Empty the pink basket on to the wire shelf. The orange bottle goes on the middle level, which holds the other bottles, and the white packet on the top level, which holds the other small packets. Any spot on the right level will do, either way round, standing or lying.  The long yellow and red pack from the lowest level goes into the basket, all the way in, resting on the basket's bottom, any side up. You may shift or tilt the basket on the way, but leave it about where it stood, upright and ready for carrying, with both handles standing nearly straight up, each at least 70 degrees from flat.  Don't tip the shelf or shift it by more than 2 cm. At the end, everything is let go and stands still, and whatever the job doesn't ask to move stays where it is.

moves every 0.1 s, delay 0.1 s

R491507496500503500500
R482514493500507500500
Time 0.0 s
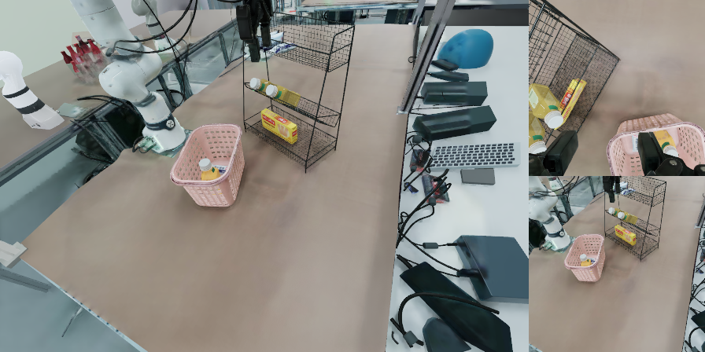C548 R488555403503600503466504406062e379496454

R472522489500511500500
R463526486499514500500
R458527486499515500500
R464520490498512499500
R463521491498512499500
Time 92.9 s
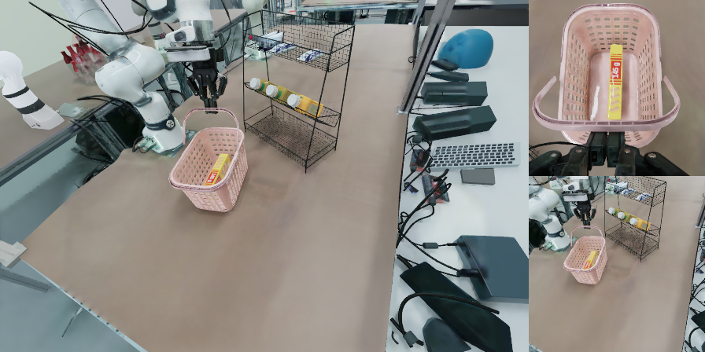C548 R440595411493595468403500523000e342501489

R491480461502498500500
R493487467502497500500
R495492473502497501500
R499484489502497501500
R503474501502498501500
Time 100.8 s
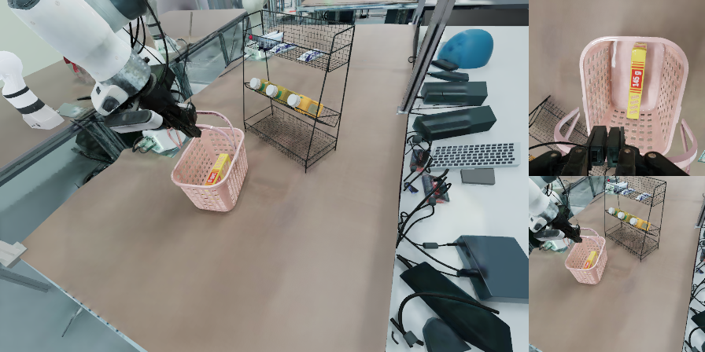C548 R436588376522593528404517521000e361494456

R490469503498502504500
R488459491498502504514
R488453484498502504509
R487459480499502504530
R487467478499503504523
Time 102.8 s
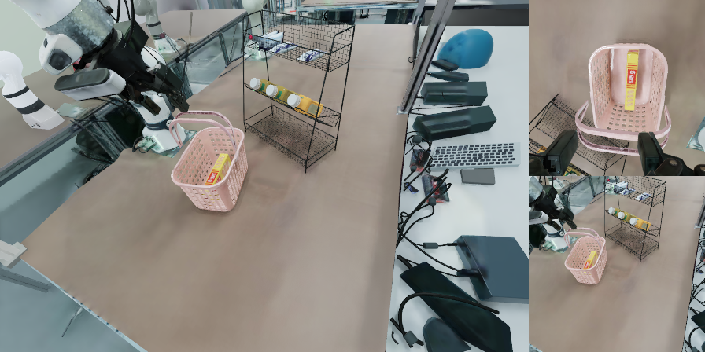C548 R432568370519594527404513523062e361494455

hold
hold
hold
hold
hold
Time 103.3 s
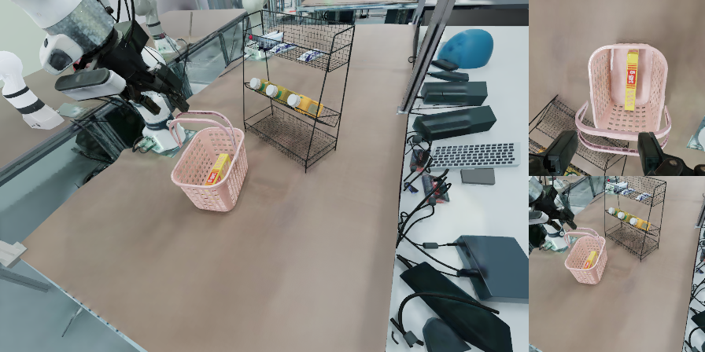C548 R432567369519594527404513523062e361494455

hold
hold
hold
hold
hold
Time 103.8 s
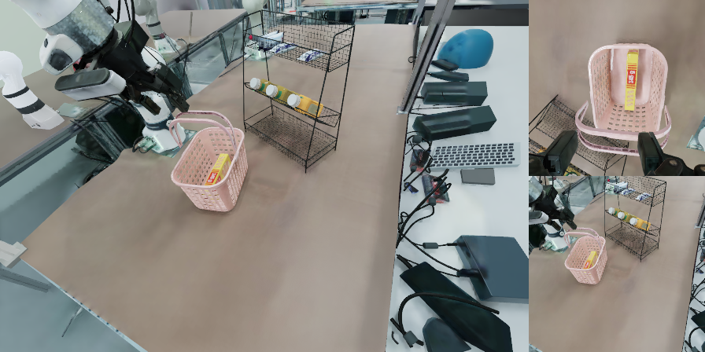C548 R432567369519594527404513523062e361494455

hold
hold
hold
hold
hold
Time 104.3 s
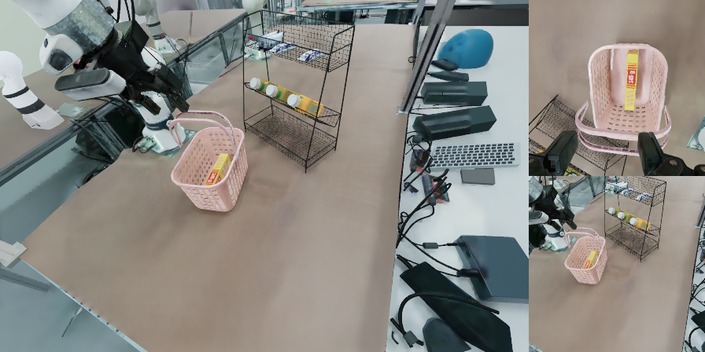C548 R432567369519594527404513523062e361494455

done
